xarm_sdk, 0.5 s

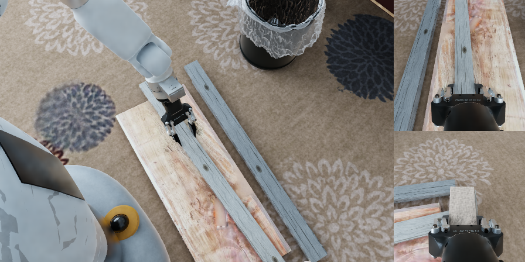R 340 -349 70, 48 -16 -86, -32 -95 -1, 59. L 387 125 49, -5 -49 -87, -100 10 0, 48. Camera 156 -204 1128, 23 29 -93, 78 -63 0
right.set_servo_cartesian([339.6, -349.5, 70.1, -179.6, -30.4, -19.0])
right.set_gripper_position(494)
left.set_servo_cartesian([387.0, 125.3, 49.4, 179.8, -29.8, -95.6])
left.set_gripper_position(404)

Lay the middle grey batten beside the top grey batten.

right.set_servo_cartesian([330.4, -307.7, 68.2, -178.8, -30.1, -6.7])
right.set_gripper_position(434)
left.set_servo_cartesian([387.2, 125.2, 49.3, 179.8, -29.8, -95.6])
left.set_gripper_position(42)
